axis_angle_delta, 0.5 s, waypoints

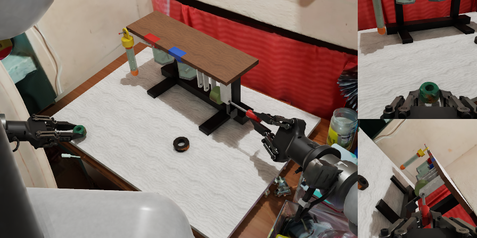R 456 -223 159, 79 59 -16, 46 -40 79, 15. L 507 219 55, 44 -76 -47, -87 -50 1, 33. Camera -123 -199 736, 69 16 -70, 12 -99 -12

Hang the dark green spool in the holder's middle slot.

right position: 0.0 0.0 0.0; rotation: -0.97 -0.16 -0.19 0.1; gripper: 0.0
left position: 0.2 -1.0 1.2; rotation: -1.00 0.01 -0.07 1.6; gripper: 2.6
